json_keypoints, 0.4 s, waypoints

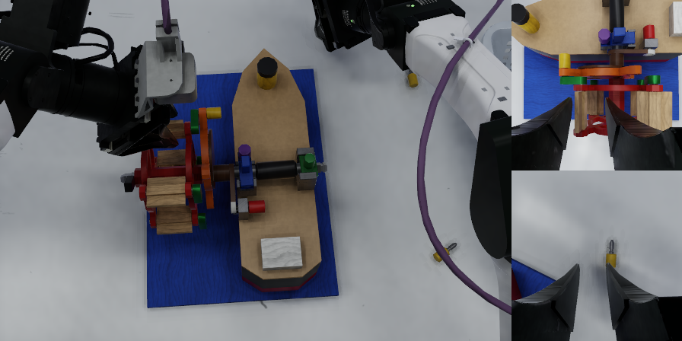R 557 -97 53, 60 43 -68, 55 -84 -5, 29. L 328 101 180, 11 -78 -62, -99 -9 -7, 34. Camera 4 4 860, 37 0 -93, 2 -100 1
{"right": {"points": [485.3, -148.4, 133.9, 544.0, -76.5, 54.0, 570.7, -117.4, 51.7]}, "left": {"points": [315.0, 194.4, 254.7, 301.4, 99.0, 178.4, 354.8, 103.6, 182.1]}}

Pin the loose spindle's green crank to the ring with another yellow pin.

{"right": {"points": [485.5, -159.3, 131.1, 546.6, -94.7, 46.7, 571.1, -137.7, 46.1]}, "left": {"points": [290.5, 191.8, 255.0, 272.9, 98.4, 177.1, 325.7, 103.3, 177.3]}}
